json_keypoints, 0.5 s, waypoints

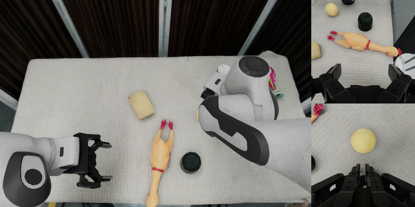R 533 -161 113, 0 -1 -100, 86 -51 1, 10. L 303 180 195, 15 -60 -79, -97 -24 0, 85. Camera 216 24 886, 39 6 -92, 14 -99 0
{"right": {"points": [532.2, -159.9, 232.6, 519.8, -153.5, 112.4, 545.5, -168.6, 112.7]}, "left": {"points": [285.2, 252.4, 289.6, 251.9, 167.7, 195.4, 353.8, 192.7, 195.4]}}

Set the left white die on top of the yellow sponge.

{"right": {"points": [542.2, -82.4, 239.8, 532.5, -77.1, 119.9, 549.8, -87.5, 119.7]}, "left": {"points": [272.1, 301.3, 293.4, 237.1, 217.3, 199.1, 339.5, 240.4, 199.0]}}
